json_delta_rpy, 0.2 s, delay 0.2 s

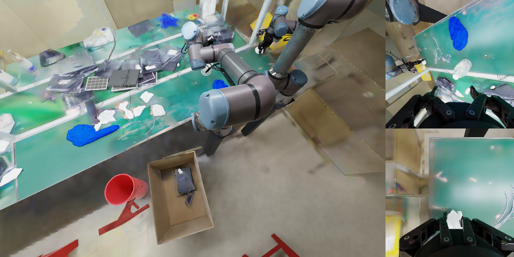R 426 -401 833, 0 0 -100, 0 100 0, 35. L 424 174 1074, 38 -56 -74, 23 83 -51, 88. Camera -263 629 1728, 34 -17 -93, -46 -89 0

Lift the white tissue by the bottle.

{"right": {"grip": 0.28}, "left": {"position": {"x": 3.3, "y": 53.8, "z": -29.6}, "rotation": {"roll": 5.1, "pitch": 2.0, "yaw": 1.9}}}
